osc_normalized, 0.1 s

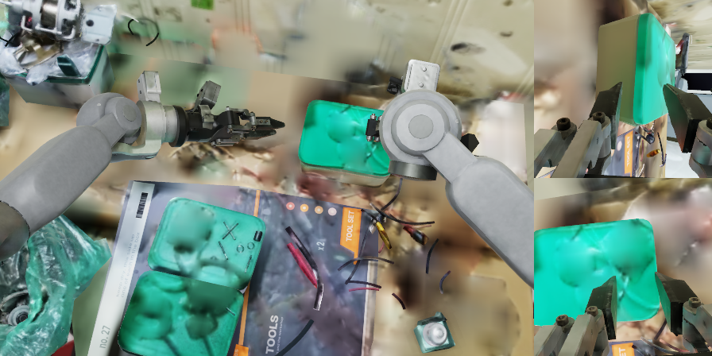R 615 -155 143, 48 -4 -88, -11 -99 -2, 35. L 642 36 89, 27 -87 -41, -6 -44 90, 34. Camera 115 16 1010, 42 3 -91, 6 -100 0

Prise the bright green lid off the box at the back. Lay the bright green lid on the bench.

[-0.002, 0.011, 0.001, 0.006, -0.006, 0.003, 0.24, -0.003, 0.003, 0.001, 0.000, 0.000, 0.000, 0.23]
